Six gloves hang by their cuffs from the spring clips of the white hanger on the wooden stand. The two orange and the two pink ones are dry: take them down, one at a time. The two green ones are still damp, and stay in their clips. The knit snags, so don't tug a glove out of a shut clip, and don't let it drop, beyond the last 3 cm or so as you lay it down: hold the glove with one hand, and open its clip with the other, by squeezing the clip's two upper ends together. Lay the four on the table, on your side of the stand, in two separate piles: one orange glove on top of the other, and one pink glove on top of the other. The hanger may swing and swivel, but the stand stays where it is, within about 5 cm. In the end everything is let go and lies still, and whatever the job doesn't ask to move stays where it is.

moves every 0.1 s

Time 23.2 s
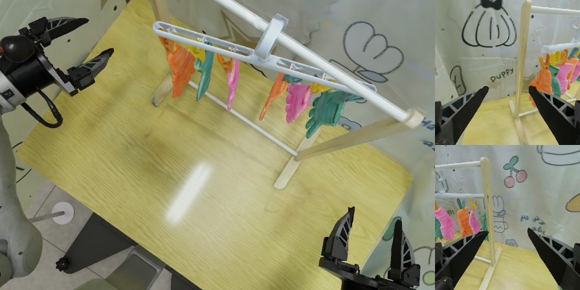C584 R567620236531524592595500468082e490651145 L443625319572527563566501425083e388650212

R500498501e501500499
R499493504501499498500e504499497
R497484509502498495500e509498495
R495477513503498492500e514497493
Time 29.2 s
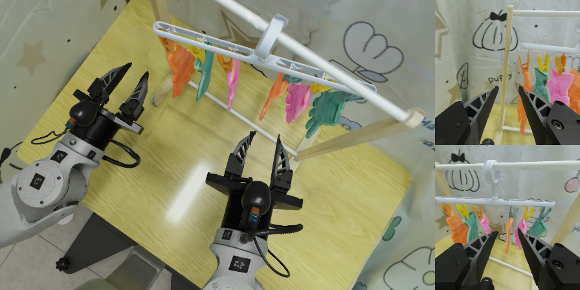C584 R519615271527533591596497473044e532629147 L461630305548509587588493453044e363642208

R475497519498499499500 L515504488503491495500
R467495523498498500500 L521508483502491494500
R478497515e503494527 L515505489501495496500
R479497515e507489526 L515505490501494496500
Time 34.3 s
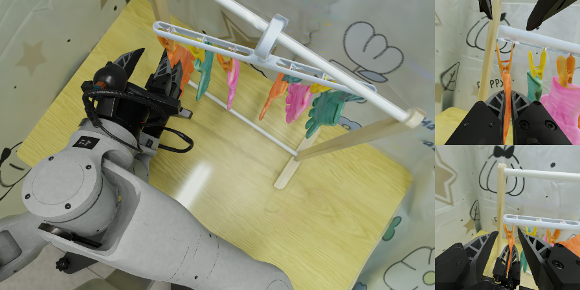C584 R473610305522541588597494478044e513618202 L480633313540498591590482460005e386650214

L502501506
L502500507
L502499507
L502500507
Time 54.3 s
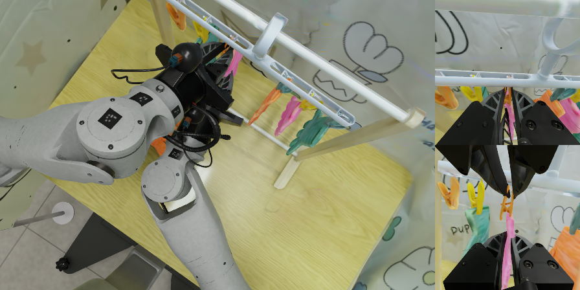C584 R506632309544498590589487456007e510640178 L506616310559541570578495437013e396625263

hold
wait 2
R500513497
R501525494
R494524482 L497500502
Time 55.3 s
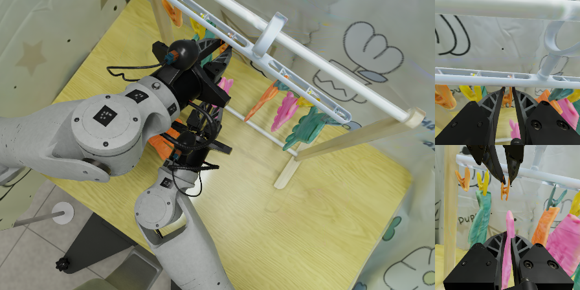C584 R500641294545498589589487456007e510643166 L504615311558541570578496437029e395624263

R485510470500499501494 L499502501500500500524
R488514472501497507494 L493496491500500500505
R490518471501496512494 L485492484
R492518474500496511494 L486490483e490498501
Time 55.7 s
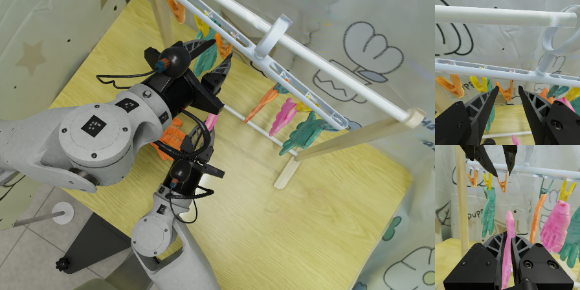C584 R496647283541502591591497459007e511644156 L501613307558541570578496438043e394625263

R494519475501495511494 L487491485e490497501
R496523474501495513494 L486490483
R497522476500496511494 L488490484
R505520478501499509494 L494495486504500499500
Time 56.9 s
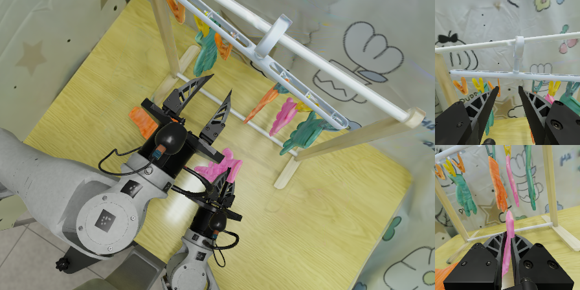C584 R509673256541512590584533457007e517638131 L502609290557512582581510442043e394631257

R521525479500505506494e497496486 L510508484510499499500
R521525479500504505494 L511505485510499498500
R522525479500505505494 L510504486510499498500e508514485
R522523477499503503494 L506502491506499499500e505515483
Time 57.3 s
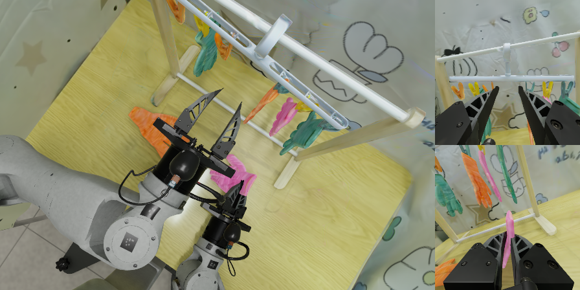C584 R518682248545515588579540453007e517636126 L505610284555498583582516446043e397634254

R522519476 L502507496
R524515477
R525511476
R527507475 Le499509488
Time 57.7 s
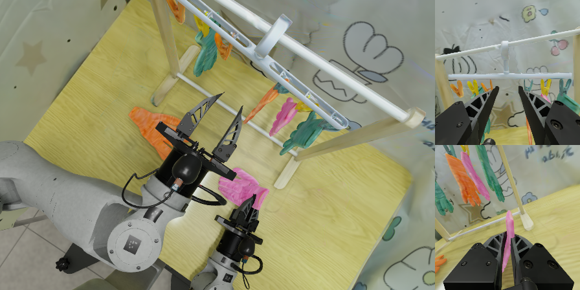C584 R527687239545515588578540453007e521631122 L506610284555498583582516446043e397636252

R522505479e503489486 Le499510486
R512503488500501500540e497496489 L499504500
R507502492500501501540
R506501494500500500536
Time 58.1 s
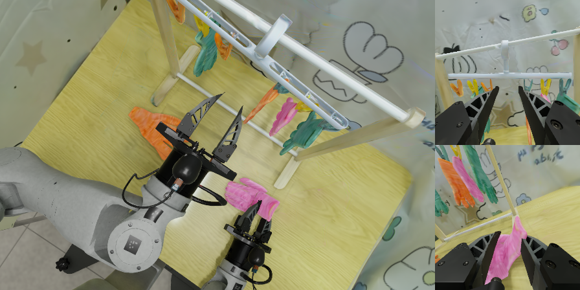C584 R532688234546516588578540452041e522628118 L506611284555498583583516446043e397638249

R507500494500500500516 Le499507489
R508500491500501500505 Le499508488
R508500487e496495489 L500502500
R507498483e496492486
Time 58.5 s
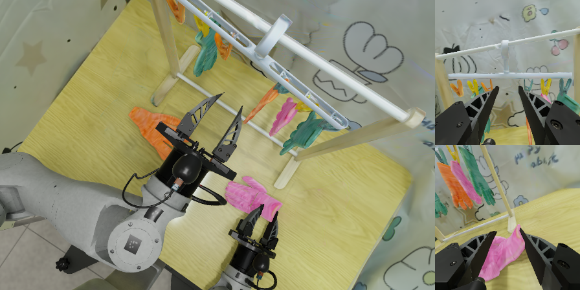C584 R535687230546515587578540452051e522625115 L506611284555498583583516446043e397640247

R508498479
R506483486500499498500
R502470494500498497500 Le499506491
R500471498 Le499506491
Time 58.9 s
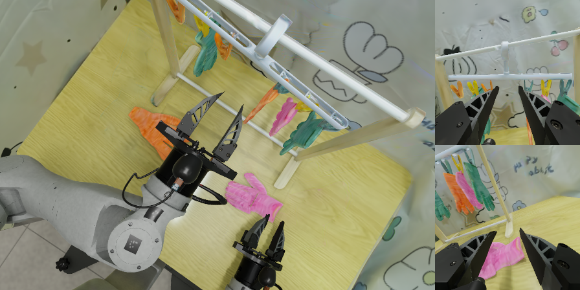C584 R537680225545514588579538453051e525618111 L506611284555498583583516446043e397640245

R497477504499497494500e500491492 L500502499
R495480508499495490500e497496493 L500500500
R498482507500496491500
R499491504499498495500
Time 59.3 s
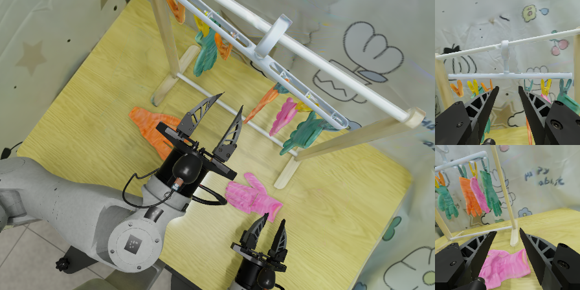C584 R535672228541510590586529457051e526616109 L506611284555498583583516446043e397641244

R499492503499498496500
R498490504500498495500
R499490504500498495500
R499492504500498497500
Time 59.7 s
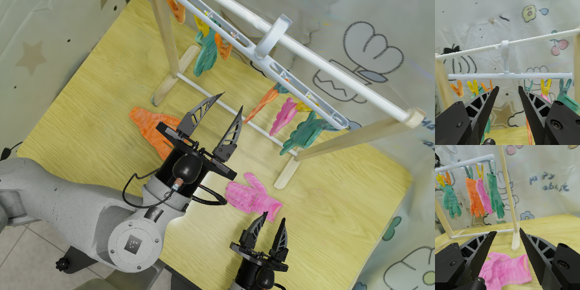C584 R534669229539509592589523460051e527614109 L506611284555498583583516446043e397641244

R500493503500498497500 Le499503494
R500493503500499497500 Le499504494
R500494503500499497500
R500494503500499497500
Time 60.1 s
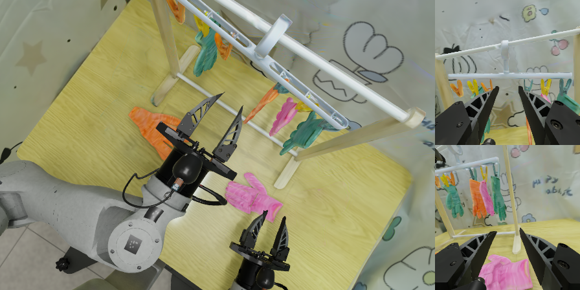C584 R534667230538507592590519462051e527613109 L506611284555498583583516446043e397642243

R500495502500499497500
R500497502
hold
hold
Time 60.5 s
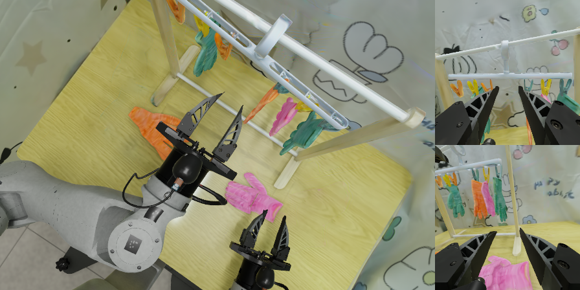C584 R534666230537507593591518463051e528613109 L506611284555498583583516446043e397642243

hold
hold
R499488508498500500492 L503510498
R497476516496501501492 L506521496500502500500
R495466522497500501495 L509528493
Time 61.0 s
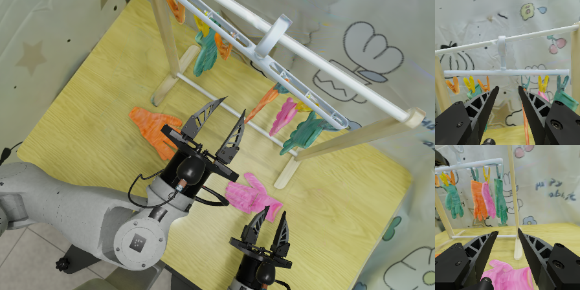C584 R533661235538511592591516461044e529611110 L507616283556498583582515445043e397642242

R496476515 L504519497
R497477514498500500500 L505519496
R496475516495501500500 L507521495500502500500
R494465521497500500500 L509528493
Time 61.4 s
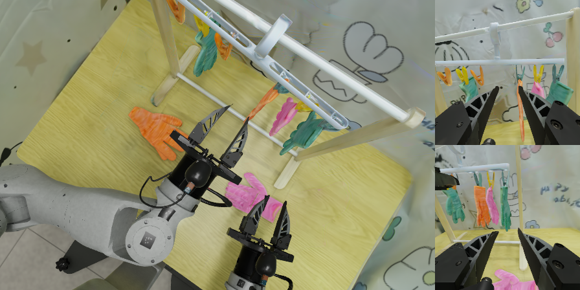C584 R532651241538517591590514460044e531611112 L510624282557498582581515444043e396643241

R496476514 L505518496
R497476515499500501500 L506519495500502501500
R496475518496501501500 L507521494
R495464522497501500500 L507528494
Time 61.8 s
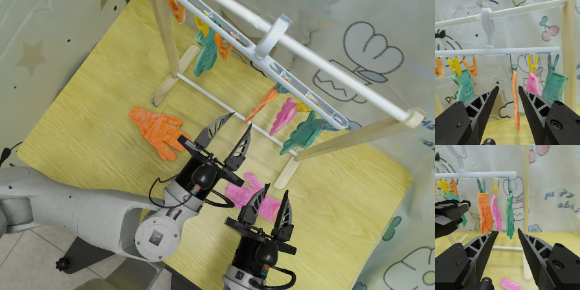C584 R530642247539522589590513458044e532613115 L512632280559498581580516442043e396643240

R496476514 L506518495500501500500
R496475515500500500500 L503507497
R496474517497500501500
R495464522498500501500
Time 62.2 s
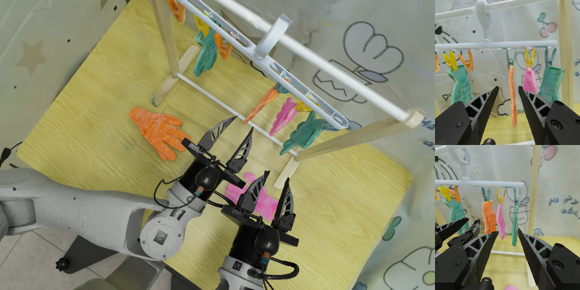C584 R529633254539527588590511457044e532619122 L513635279559498581580516442043e396644239

R497475515
R496475515499500500500
R495474517496501501500
R494464522498500501500
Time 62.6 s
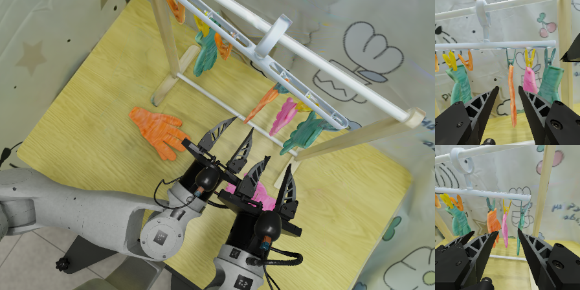C584 R527623260539532586589510456044e532626134 L513635279559498581580516442043e396644239

R496475515
R498480518498501500500
R495484525495501500500
R493478529497500500500
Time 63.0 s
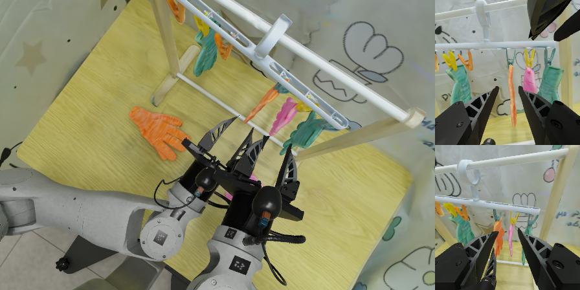C584 R525615268540536584589508455044e530631151 L513635279559498581580516442043e396644239

R496488517
R497495515499500501500
R496501517
R495500518498500500500
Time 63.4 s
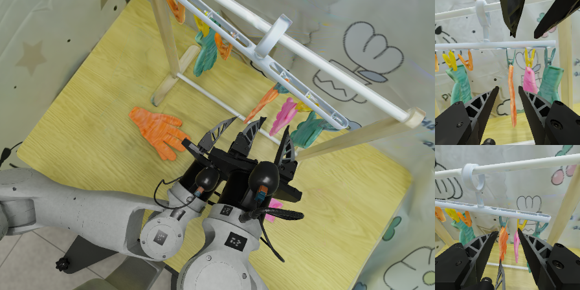C584 R524613275540538584589508454044e529632162 L513635279559498581580516442043e396644239

R497500514
R497500511498500500500
R498501509e505492511
R498501508e507491509
